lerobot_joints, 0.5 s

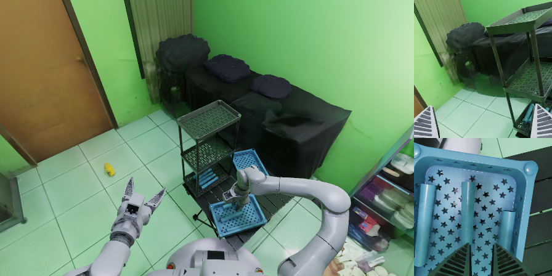R joints 74 -43 -117 -126 36 -46 63, 420 -93 93, 5 4 -100, 89 45 6, 26. L joints 137 50 -168 -142 -167 65 39, 290 291 486, 94 -1 -34, -11 -96 -27, 119. Camera -125 59 1187, 70 2 -72, 5 -100 2
{"right_j1.pos": 74.1, "right_j2.pos": -42.9, "right_j3.pos": -117.0, "right_j4.pos": -126.5, "right_j5.pos": 36.5, "right_j6.pos": -46.2, "right_j7.pos": 62.7, "right_grip.pos": 22, "left_j1.pos": 137.4, "left_j2.pos": 50.1, "left_j3.pos": -168.5, "left_j4.pos": -142.0, "left_j5.pos": -167.3, "left_j6.pos": 64.7, "left_j7.pos": 38.6, "left_grip.pos": 99}

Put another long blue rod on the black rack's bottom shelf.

{"right_j1.pos": 77.0, "right_j2.pos": -41.2, "right_j3.pos": -120.0, "right_j4.pos": -126.2, "right_j5.pos": 40.3, "right_j6.pos": -45.7, "right_j7.pos": 61.2, "right_grip.pos": 23, "left_j1.pos": 137.4, "left_j2.pos": 50.1, "left_j3.pos": -168.5, "left_j4.pos": -142.0, "left_j5.pos": -167.3, "left_j6.pos": 64.7, "left_j7.pos": 38.6, "left_grip.pos": 99}
